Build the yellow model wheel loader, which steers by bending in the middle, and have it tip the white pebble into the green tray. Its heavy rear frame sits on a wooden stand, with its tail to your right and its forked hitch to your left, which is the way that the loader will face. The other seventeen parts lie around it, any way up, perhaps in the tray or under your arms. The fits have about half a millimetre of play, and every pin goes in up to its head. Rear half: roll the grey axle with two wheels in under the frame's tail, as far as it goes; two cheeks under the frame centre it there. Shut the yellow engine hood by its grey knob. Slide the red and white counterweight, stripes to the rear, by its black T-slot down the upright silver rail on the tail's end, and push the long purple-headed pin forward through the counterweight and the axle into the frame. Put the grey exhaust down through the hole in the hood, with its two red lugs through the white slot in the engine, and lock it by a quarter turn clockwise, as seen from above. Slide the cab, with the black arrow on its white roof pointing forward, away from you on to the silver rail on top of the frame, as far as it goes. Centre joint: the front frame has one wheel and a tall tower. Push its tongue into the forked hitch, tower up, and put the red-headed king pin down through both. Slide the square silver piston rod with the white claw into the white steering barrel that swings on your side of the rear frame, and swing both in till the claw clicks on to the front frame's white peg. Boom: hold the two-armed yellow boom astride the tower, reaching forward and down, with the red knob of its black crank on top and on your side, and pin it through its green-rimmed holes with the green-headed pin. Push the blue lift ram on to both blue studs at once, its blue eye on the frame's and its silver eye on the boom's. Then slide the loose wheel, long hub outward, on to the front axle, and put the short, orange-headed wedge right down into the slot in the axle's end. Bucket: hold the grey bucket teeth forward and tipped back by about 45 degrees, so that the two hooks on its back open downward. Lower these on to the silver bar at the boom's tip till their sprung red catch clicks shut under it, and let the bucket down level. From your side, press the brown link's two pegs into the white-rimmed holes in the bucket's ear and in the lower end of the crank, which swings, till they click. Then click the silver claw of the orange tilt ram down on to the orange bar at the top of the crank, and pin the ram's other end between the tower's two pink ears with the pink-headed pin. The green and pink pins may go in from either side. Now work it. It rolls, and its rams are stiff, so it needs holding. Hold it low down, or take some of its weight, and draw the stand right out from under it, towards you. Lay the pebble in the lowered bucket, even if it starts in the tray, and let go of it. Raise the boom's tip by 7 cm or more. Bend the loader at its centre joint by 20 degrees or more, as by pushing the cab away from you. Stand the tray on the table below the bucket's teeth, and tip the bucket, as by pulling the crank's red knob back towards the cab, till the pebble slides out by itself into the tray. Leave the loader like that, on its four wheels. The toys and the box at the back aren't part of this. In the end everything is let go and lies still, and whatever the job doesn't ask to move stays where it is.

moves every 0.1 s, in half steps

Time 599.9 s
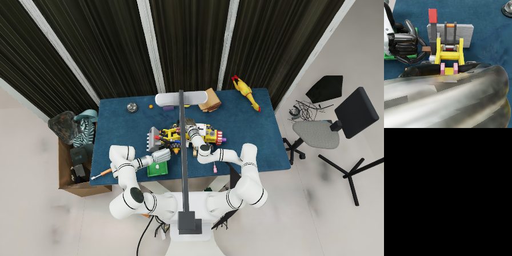C563 R478800399428570495492499600024e566760342 L457827381501574568600496503015e424743342

L497500510
L497500510
L497500510
L497500510
L497500510
L497500510
L497500510
L497500510
L497500510
L497500510
L497500508
L495496508
L495494510
L495494510
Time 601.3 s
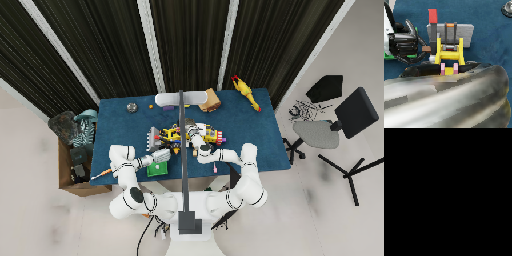C563 R478800399428570495492499600024e566760342 L457827381501574567600496503015e424742342

L495494510
L495494510
L497494510
L497496508
L497496508
L497496508
L497496508
L497496508
L497496508
L497496508
L498496506
L497496508
L497496512502502498490
L497496510
L497496510
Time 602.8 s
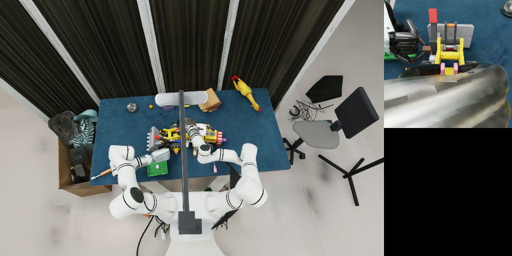C563 R478800399428570495492499600024e566760342 L457827382502574567600496502015e423742342

L497496508
L497496508
L497496508
L497496508
L497496508
L497496508
L497496508
L497496508
L497496508
L497496508
L500500502500498500514
L500502496500498500511
L500500496500500500506
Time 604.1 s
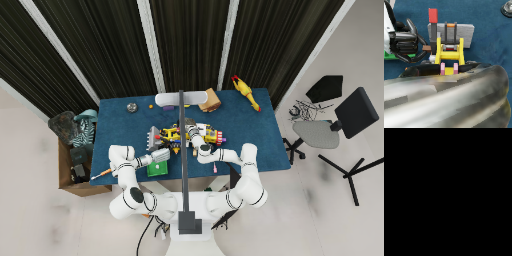C563 R478800399428570495492499600024e566760342 L456827382501574567600496502016e423742342

hold
hold
hold
L503490488
L502480480
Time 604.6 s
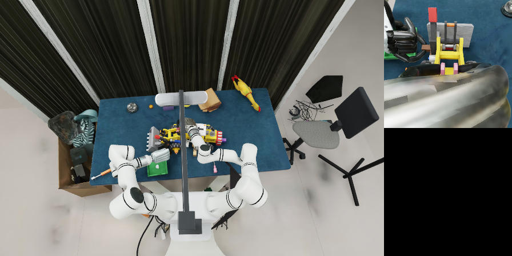C563 R478800399428570495492499600024e566760342 L456826381501574568600496502016e424741342

L502474476
L502474472
L506470472
R502500504 L502476472
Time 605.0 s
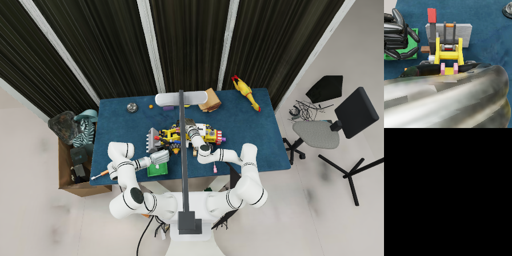C563 R478800398428569494491499600024e566760342 L456820376501573568600496502016e424738344

R502500504 L501488482
R504500502 L503498490
R504500502 L502502494
R504500504 L502502496
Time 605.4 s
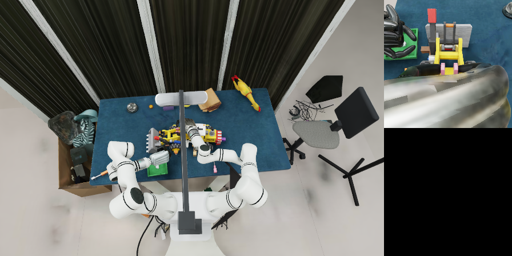C563 R478800398428569494491499600024e566760342 L456819375502574568600496502016e424737344

R504500504 L502502496
R504500502 L502502496
R504500502 L502502496
R504500504 L502502496
R504500504 L502502496
R504500502
R504500504
R504500504
R504500502
R504500504
R504500504
R504500502
R504500504
R504500504
R504500504
R504500504
R504500504
R502500502500500500524
R500500500500500500524
R500500500500500500513
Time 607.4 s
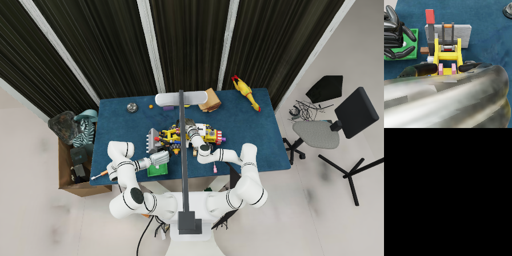C563 R477800398428569494491499600034e566760342 L457819375502574567600496502017e424737344

R502500500500500500505
hold
hold
R514490503
R524478504
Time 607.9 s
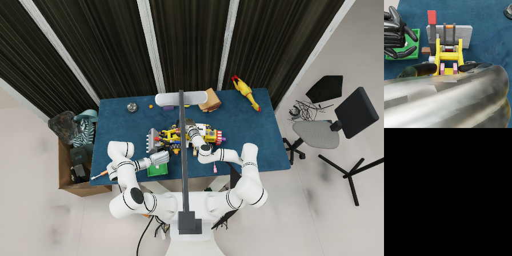C563 R478799398428569493490500599035e567760342 L457819375502574567600496502017e424737344

R530474506
R532474507
R532476507
R532474507
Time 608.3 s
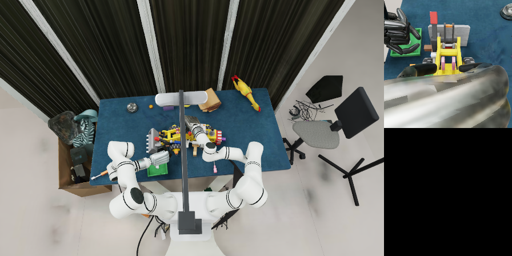C563 R484794399428569493490499599035e572757343 L457819375502574567600496502017e424737344

R520484504
R510494505e500510494
R504500502e497512492
hold
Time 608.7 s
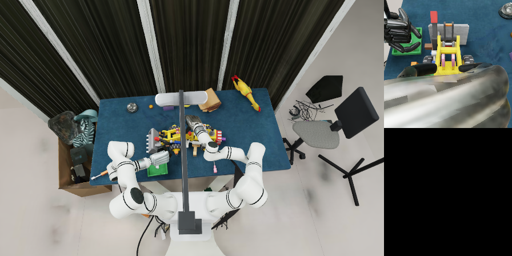C563 R485793399428569493490500600035e574757342 L457819375502574567600496502017e424736344

hold
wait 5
R509488491504494494500 L478486500495486494500
R517476483511486491500 L458474502491472485500
R522474480513484489500 L447466508493468483500
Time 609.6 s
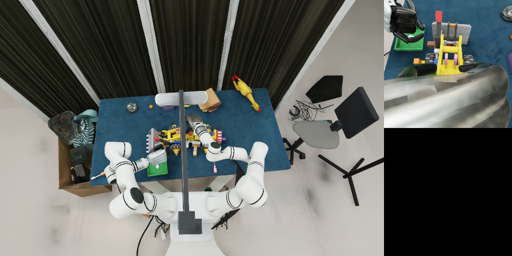C563 R488789397432573493484495599035e577755342 L451816374499577564598490514017e420735343

R522476478513484489500 L445468507491468483500
R518476477511482489500e533486493 L443472505491466483505
R520478478511482487500e535482493 L441478505493466485505
R518484477513484491500 L442484501491466485505
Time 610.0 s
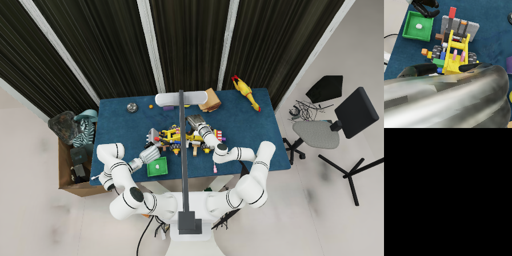C563 R492784392439579492471487595035e585751341 L440812374494582557591481538017e413733340

R520492478513482489500 L440484501491468485505e450484476
R522498476511482487500 L438488501491468483505e448484472
R520498476513482487500 L436492499491466483505
R520502476513482489500 L436494495491466485505
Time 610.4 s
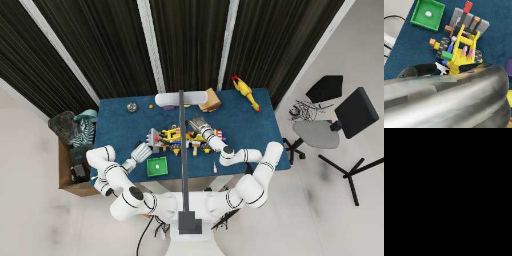C563 R496783387447584493458481589035e592747339 L428810373492587548577474559019e404731336

R520502476513482489500e535458495 L436492495493468485505
R520506476511484489500e532452497 L434496495493468485505
R520508476513482485500 L434498493491468485505e460484469
R520510474513482487500 L435500491491466485505e461482467
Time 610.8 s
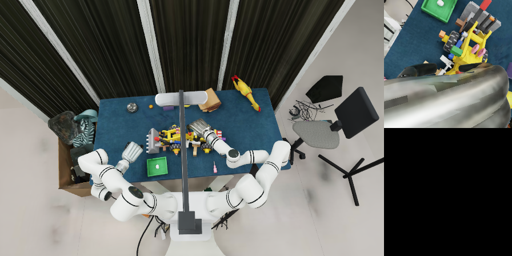C563 R500784383455589495446478581035e599740337 L416810371492591540558471576022e398729330

R522510474513482489500 L435502487491466485505
R522512472513482489500e530476478 L433504484491468487505
R522512472513482487500e528474480 L433506482491468487505
R522514474513482485500 L433508480491468485505
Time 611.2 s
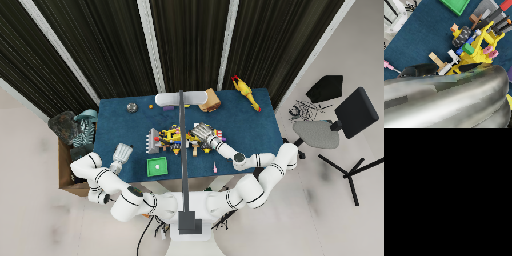C563 R505786377463593499434475571035e605737331 L404812367495595532535472589024e392727325

R520516474511482489500 L433510480491468485505
R522518472511482489496 L434512478491468487505
R524520472513482487500 L436512475489468487500
R522520472513482487500 L436514473489468487500
